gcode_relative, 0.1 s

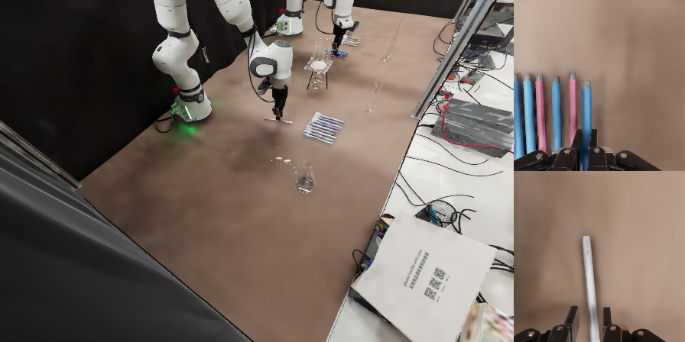R 405 -354 37, 1 -7 -100, -18 98 -8, 25. L 410 335 42, 1 0 -100, 3 -100 0, 9. Camera 886 -1148 840, -38 45 -81, 82 56 -8

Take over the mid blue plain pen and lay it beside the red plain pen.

T1 G91 G1 X0.0 Y0.0 Z0.0 A0.0 B0.0 C0.0 S25.7
T2 G91 G1 X-0.3 Y0.2 Z-0.3 A0.0 B0.0 C0.0 S0.0
